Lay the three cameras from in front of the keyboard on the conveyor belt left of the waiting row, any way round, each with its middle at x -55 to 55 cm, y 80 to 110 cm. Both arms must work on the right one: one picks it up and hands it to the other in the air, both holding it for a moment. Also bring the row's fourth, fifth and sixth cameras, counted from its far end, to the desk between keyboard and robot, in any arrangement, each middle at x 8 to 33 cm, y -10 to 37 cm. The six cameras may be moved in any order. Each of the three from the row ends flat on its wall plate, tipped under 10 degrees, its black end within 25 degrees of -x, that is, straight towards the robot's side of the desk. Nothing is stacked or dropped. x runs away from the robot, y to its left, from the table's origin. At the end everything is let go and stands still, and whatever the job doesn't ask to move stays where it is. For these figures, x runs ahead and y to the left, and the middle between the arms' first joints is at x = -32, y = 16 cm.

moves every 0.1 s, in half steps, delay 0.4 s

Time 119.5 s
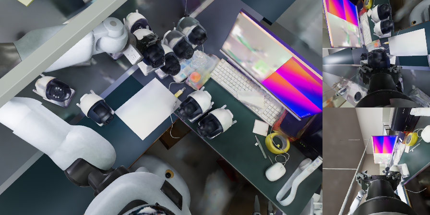C575 R593719226507494600500600506102e556661093 L495710361544583533431555453101e394609299

L611502414500532500490
L611502414500534500490e585480550
L611502417500534500490e596478546
L612500419499534498490
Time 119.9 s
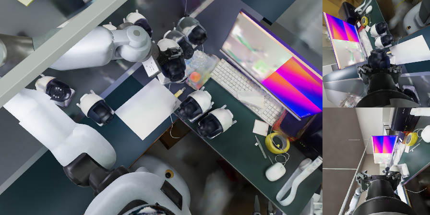C575 R593719226507494600500600506102e556661093 L517707344551583522422555470101e401610307

L611498422500534500490
L611498424500532500490
L613498425499532498490e614490522
L612498423499532498490e613500520
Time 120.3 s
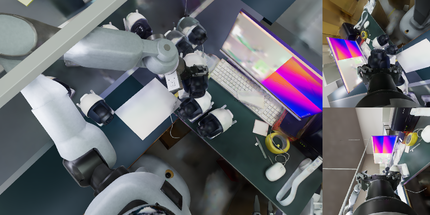C575 R593719226507494600500600506103e556661093 L538707326555583510418555489101e419605317

L615498424502532499490
L615494424501530497490
L616494426499530498490
L616496428499530498490
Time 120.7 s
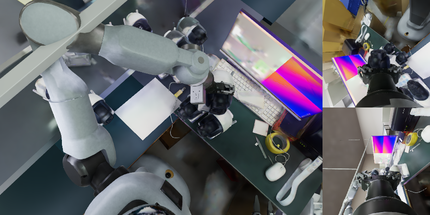C575 R593719226507494600500600506103e556661093 L559708310555583496417555509101e443600320

L613510432501532497490e613538499
L607528436501536497490e609556504
L576570456499540498490
L553598475499544498490
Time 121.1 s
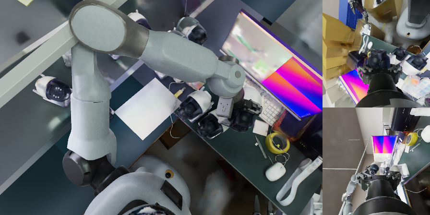C575 R593719226507494600500600506103e556661093 L580708293552583483422555528101e467600320

L523624499498526501490
L510632505498510501490e538606530
L501620509e520600532
L501604502
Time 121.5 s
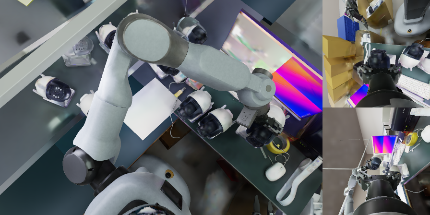C575 R593719226507494600500600506103e556661093 L597718280546583468435556551101e488611320

L507574503
L503566505
L498558501e501556513
L493556497e495558515
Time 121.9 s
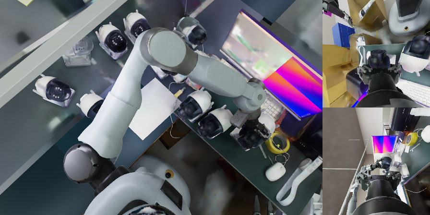C575 R593719226507494600500600506102e556661093 L598743280542583464439556557101e497629324

L481542481
L476530473
L467526464
L462532463
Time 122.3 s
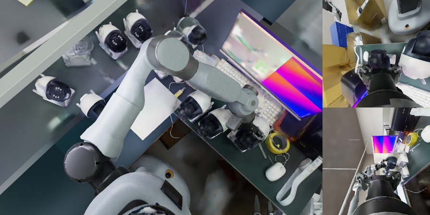C575 R593719226507494600500600506102e556661093 L598756280542583464439556557101e499638325

L465532468e489526509
L470530472e489528509
L476526477
L474526478
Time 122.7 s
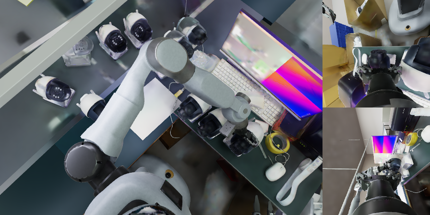C575 R593719226507494600500600506102e556661093 L594762274543583464439556556101e498643327

L482518490499500503514
L486512497
L492506503
L495506503
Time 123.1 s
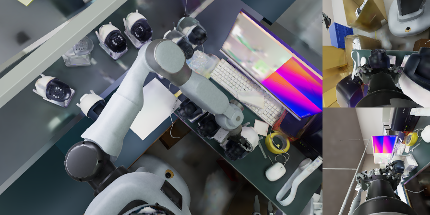C575 R593719226507494600500600506102e556661093 L590767269543583464439556556101e497647328

L495506503
L495506503
L497504502
hold
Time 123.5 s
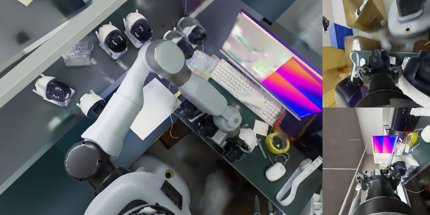C575 R593719226507494600500600506102e556661093 L588768268543583463439556556102e497647328

hold
hold
L492490503
L484478505
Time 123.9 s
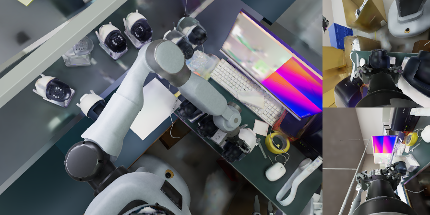C575 R593719226507494600500600506102e556661093 L588768268542583464439556556102e497647328

L476456511
L472442511
L466420517
L462404522
L470400524
L472410520
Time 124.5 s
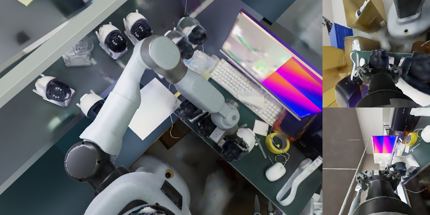C575 R593719226507494600500600506102e556661093 L584763271542583464438556556102e492643330

L478434514
L487454509e464484507
L491478501e482498505
L498490497
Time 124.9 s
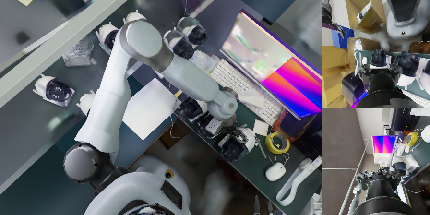C575 R593719226507494600500600506102e556661093 L577746276542583464438556556102e481633333

L500498496
hold
hold
hold
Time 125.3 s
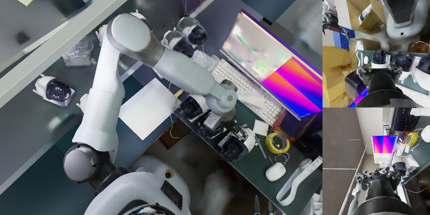C575 R593719226507494600500600506102e556661093 L575738278542583464438556556102e474629334

hold
hold
hold
hold
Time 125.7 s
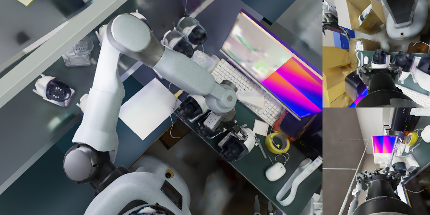C575 R593719226507494600500600506102e556661093 L575738278542583464438556556102e474629334

hold
hold
hold
hold
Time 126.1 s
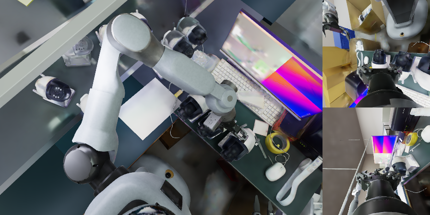C575 R593719226507494600500600506102e556661093 L575738278542583464439556556102e474629334

hold
hold
hold
hold
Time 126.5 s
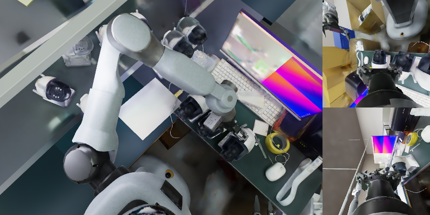C575 R593719226507494600500600506102e556661093 L575738278542583464439556556102e474629334

done
